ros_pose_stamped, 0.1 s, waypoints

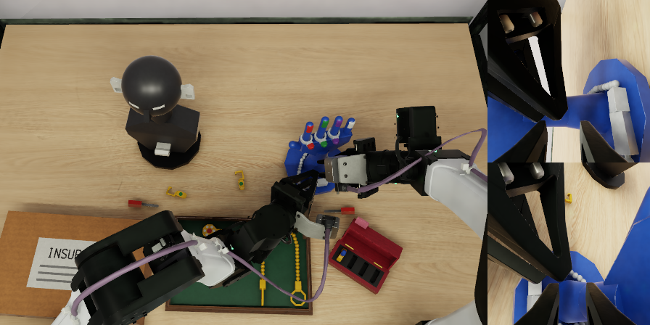R 338 -167 86, 24 77 -58, 86 10 49, 20. L 317 -141 71, 75 -63 -20, -28 -2 -96, 25. Camera 6 -1 871, 40 -1 -92, -1 -100 1
right_pose: {position: {x: 0.3375, y: -0.1674, z: 0.0860}, orientation: {x: -0.511, y: -0.729, z: -0.435, w: 0.137}}
right_gripper: {position: 0.0200}
left_pose: {position: {x: 0.3173, y: -0.1409, z: 0.0712}, orientation: {x: -0.392, y: 0.669, z: -0.596, w: 0.208}}
left_gripper: {position: 0.0251}

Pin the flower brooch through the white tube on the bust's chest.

right_pose: {position: {x: 0.3375, y: -0.1729, z: 0.0804}, orientation: {x: -0.525, y: -0.729, z: -0.420, w: 0.127}}
right_gripper: {position: 0.0197}
left_pose: {position: {x: 0.3123, y: -0.1291, z: 0.0794}, orientation: {x: -0.403, y: 0.658, z: -0.594, w: 0.225}}
left_gripper: {position: 0.0260}
